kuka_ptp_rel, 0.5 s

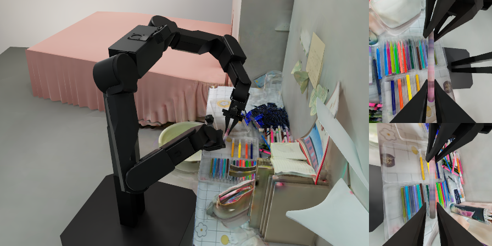R joints -26 31 51 -110 -12 37 46, 466 -19 131, 39 59 -71, 87 1 49, 20. L joints 61 -42 -89 94 68 -36 -42, 467 84 132, -14 -57 -81, -98 -1 18, 11. Torso joints 60. Base. Camera 718 -1202 1067, -27 78 -56, 94 33 0

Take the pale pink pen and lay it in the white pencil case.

R: PTP_REL {A1 -0.25, A2 -0.43, A3 0.31, A4 -0.06, A5 0.70, A6 0.01, A7 -0.08}
R: GRIP(0.0)
L: PTP_REL {A1 0.06, A2 0.01, A3 -0.03, A4 0.00, A5 0.00, A6 -0.02, A7 -0.06}
L: GRIP(0.0)
